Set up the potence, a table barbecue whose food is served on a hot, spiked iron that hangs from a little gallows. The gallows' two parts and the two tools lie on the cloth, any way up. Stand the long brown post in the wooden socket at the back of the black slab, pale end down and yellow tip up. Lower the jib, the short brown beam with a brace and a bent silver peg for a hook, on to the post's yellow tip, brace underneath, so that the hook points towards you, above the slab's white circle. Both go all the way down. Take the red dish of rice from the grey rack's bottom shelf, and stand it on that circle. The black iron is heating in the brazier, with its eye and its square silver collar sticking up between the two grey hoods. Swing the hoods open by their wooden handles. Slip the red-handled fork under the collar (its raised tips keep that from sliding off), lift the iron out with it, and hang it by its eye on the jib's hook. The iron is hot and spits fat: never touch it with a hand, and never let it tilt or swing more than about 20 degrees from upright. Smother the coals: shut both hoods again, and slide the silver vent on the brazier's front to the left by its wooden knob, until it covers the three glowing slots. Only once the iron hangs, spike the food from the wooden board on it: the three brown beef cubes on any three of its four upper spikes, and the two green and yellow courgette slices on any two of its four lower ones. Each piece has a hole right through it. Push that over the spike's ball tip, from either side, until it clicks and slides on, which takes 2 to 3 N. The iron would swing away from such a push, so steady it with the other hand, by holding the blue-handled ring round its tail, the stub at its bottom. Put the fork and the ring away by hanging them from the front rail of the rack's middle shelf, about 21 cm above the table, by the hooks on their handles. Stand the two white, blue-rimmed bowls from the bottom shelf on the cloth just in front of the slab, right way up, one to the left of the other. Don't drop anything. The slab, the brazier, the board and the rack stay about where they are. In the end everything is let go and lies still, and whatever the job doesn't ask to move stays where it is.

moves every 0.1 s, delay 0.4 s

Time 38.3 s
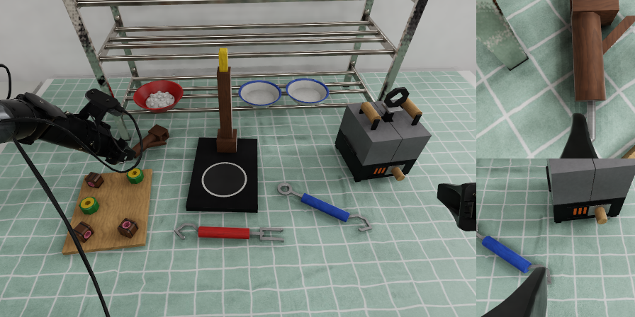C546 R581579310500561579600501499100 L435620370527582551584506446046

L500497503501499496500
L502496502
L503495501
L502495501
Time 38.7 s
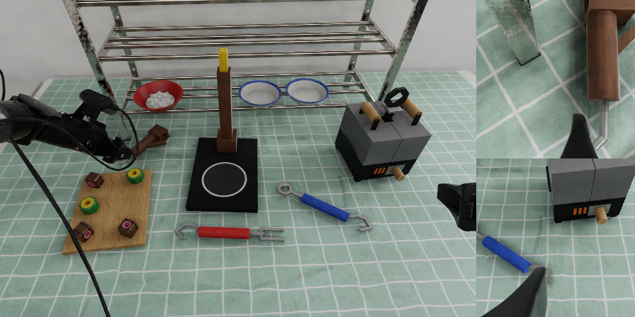C546 R581579310500561579600501499100 L433621371528581551586502449046

L502495501
L502496501
L501497501
L501498501
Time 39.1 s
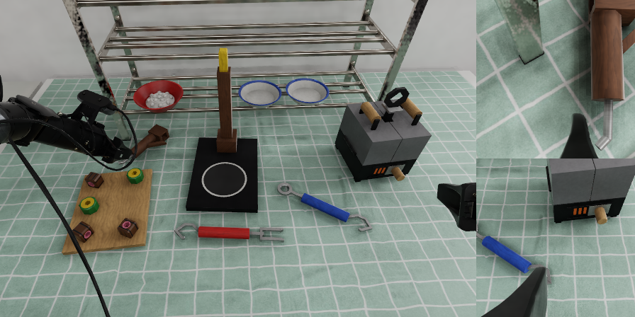C546 R581579310500561579600501499100 L433621371529581551586501449046

hold
hold
hold
hold
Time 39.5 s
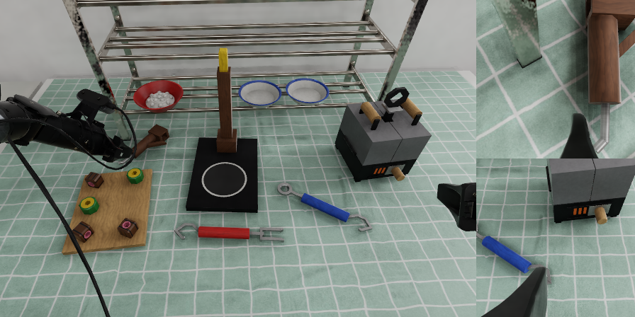C546 R581579310500561579600501499100 L434621371531580552586500449046

L502502502
L504505504
L508511508
L510517511
L512522513
L511523515
L509519513
L507516512
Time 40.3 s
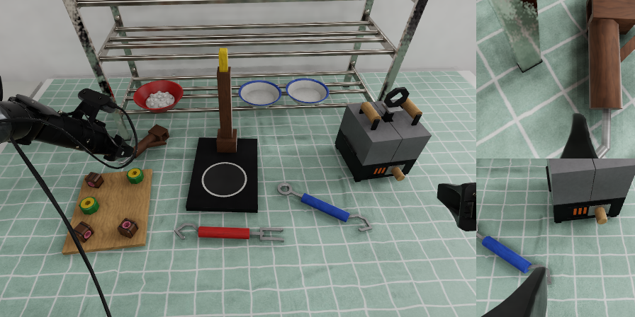C546 R581579310500561579600501499100 L435622373531580552586499449046

L505511508
L503508506
L502505504
L501503503
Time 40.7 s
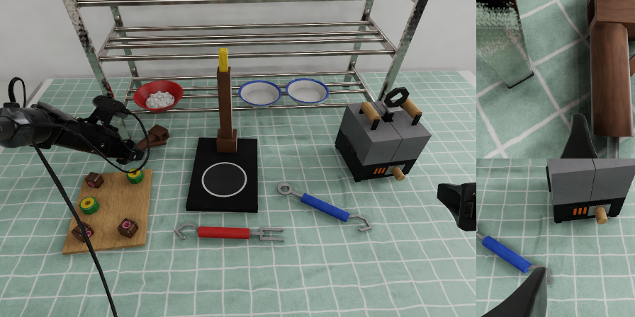C546 R581579310500561579600501499100 L438629377532580551586499449046

L501503502
L501503502
L501503502500500501460
L501502501500500501460
